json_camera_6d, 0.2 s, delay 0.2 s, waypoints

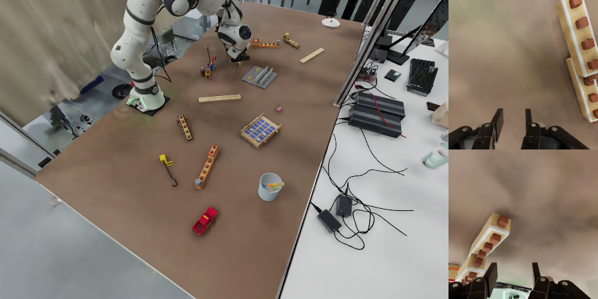R 69 -654 1391, -12 -13 98, -98 18 -9, 49. L 5 -773 1447, 6 55 84, 75 52 -40, 31. Camera 850, -1 -58 -82
{"right": {"position": [0.069, -0.654, 1.391], "rotation": [0.170, 0.974, 0.149, -0.979, 0.185, -0.091], "gripper": 0.049}, "left": {"position": [0.005, -0.773, 1.447], "rotation": [0.655, -0.653, 0.380, 0.753, 0.524, -0.398], "gripper": 0.031}}

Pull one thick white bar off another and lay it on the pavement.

{"right": {"position": [0.090, -0.670, 1.400], "rotation": [0.034, 0.993, 0.117, -0.999, 0.032, 0.024], "gripper": 0.049}, "left": {"position": [0.060, -0.768, 1.436], "rotation": [0.546, -0.693, 0.470, 0.837, 0.435, -0.332], "gripper": 0.031}}
